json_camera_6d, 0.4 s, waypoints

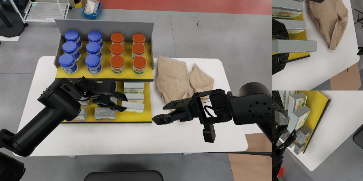R 74 94 662, -75 20 64, -55 35 -76, 93. L -51 69 779, 66 34 67, -12 93 -35, 26. Camera 866, 6 -44 -89
{"right": {"position": [0.074, 0.094, 0.662], "rotation": [0.369, 0.917, 0.149, -0.555, 0.346, -0.757], "gripper": 0.093}, "left": {"position": [-0.051, 0.069, 0.779], "rotation": [0.739, -0.152, -0.656, -0.121, 0.928, -0.351], "gripper": 0.026}}

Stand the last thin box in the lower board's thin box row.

{"right": {"position": [0.073, 0.093, 0.662], "rotation": [0.367, 0.918, 0.150, -0.554, 0.345, -0.757], "gripper": 0.093}, "left": {"position": [-0.041, 0.073, 0.793], "rotation": [0.749, -0.257, -0.610, -0.026, 0.909, -0.416], "gripper": 0.000}}
